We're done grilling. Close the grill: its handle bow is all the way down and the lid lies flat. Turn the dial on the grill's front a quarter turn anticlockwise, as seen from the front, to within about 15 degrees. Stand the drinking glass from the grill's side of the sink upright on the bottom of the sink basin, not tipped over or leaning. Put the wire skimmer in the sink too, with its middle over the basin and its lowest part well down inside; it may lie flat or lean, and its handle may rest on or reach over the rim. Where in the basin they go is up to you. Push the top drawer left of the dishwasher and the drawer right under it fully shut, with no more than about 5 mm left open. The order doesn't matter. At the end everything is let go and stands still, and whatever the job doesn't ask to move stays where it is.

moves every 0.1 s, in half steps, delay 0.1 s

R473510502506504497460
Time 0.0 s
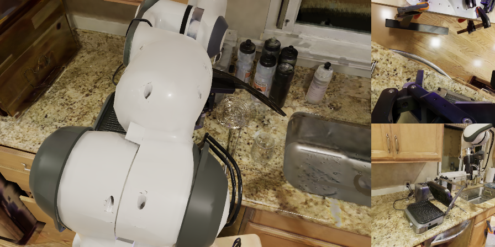C550 R496670393478593470405473484088e483582297

R445522506510508493460
R425530504512508492460
R429528503512508492460
R437526507512510492460
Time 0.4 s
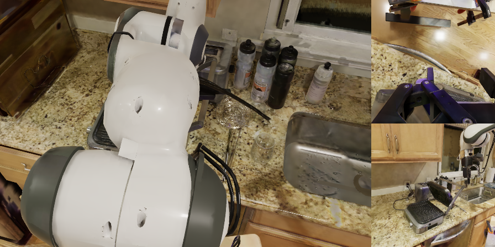C550 R486674394481595476403478487059e483583293

R434526507512510492460
R429528505512508492460
R435526505512508492466
R434526504511510491476
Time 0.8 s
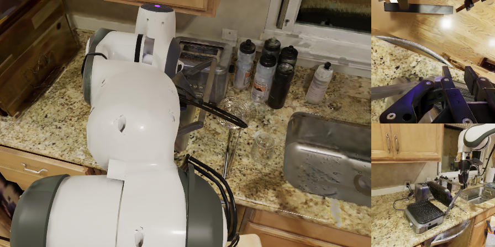C550 R472679395486598485402484491020e482584288

R432526505511510494486
R434528507512510492500
R435528508512510492500
R435530505512508492500
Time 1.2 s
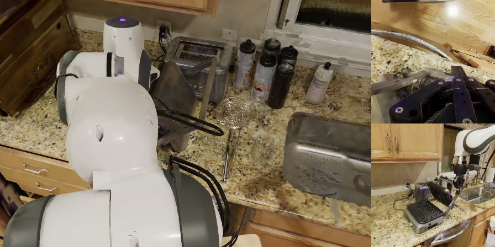C550 R459684396491599494401490497000e480585286

R435530508511508494500
R438532508511510494500
R435534511511510491500
R435536511510508493500
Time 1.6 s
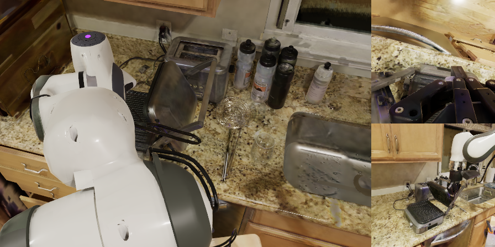C550 R446690398496600502400495503000e478585287

R437536509510506493500
R441536511510506495500
R440536512510508495500
R440536512508508494500
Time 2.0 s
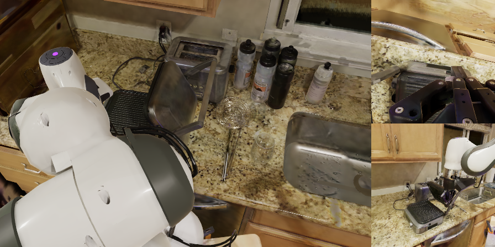C550 R433697399500600509400499508000e474583293

R441538513510506493500
R441538513510506493500
R444540513510508493500
R443538515508508494500
